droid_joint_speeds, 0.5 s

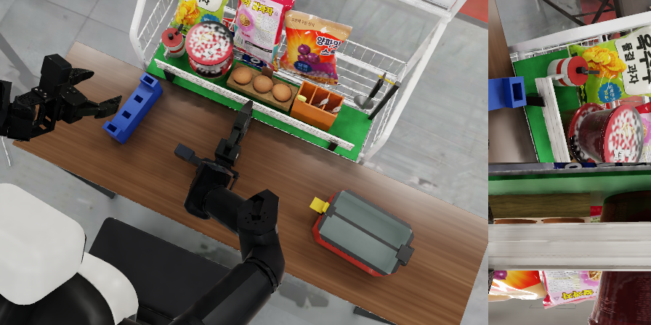R joints 120 -161 -65 -76 -41 49 -76, 584 -129 88, 100 -3 1, -1 1 100, 41. L joints -34 72 -50 -133 95 27 46, 465 189 203, 72 -20 -67, -27 -96 -1, 92. Camera 175 -279 1249, 22 9 -97, 39 -92 0

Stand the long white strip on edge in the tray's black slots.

[0.09, 0.02, -0.13, 0.01, 0.20, 0.05, 0.06, 0.79, 0.00, 0.00, 0.00, 0.00, 0.00, 0.00, 0.00, 0.00]
